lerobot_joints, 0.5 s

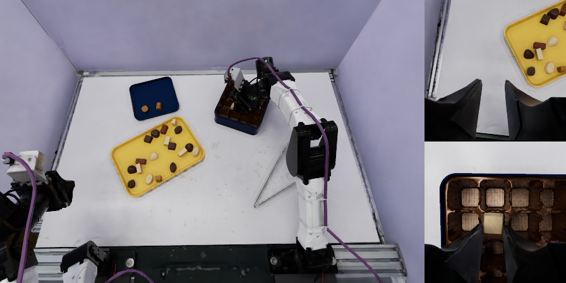R joints 9 140 123 -45 -37 -49, 538 -134 64, 27 66 -71, 93 -37 1, 26. L joints 28 33 45 -47 20 14, 197 357 211, 84 7 -54, 9 -100 0, 30. Camera 25 -43 803, 44 1 -90, -1 -100 -1
{"right_j1.pos": 9.5, "right_j2.pos": 140.0, "right_j3.pos": 122.6, "right_j4.pos": -45.0, "right_j5.pos": -37.0, "right_j6.pos": -49.4, "right_grip.pos": 30, "left_j1.pos": 28.4, "left_j2.pos": 32.9, "left_j3.pos": 45.0, "left_j4.pos": -47.3, "left_j5.pos": 19.6, "left_j6.pos": 13.7, "left_grip.pos": 35}

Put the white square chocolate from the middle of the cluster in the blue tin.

{"right_j1.pos": 9.5, "right_j2.pos": 139.5, "right_j3.pos": 122.4, "right_j4.pos": -44.9, "right_j5.pos": -36.7, "right_j6.pos": -48.7, "right_grip.pos": 24, "left_j1.pos": 28.4, "left_j2.pos": 32.9, "left_j3.pos": 45.0, "left_j4.pos": -47.3, "left_j5.pos": 19.6, "left_j6.pos": 13.7, "left_grip.pos": 36}
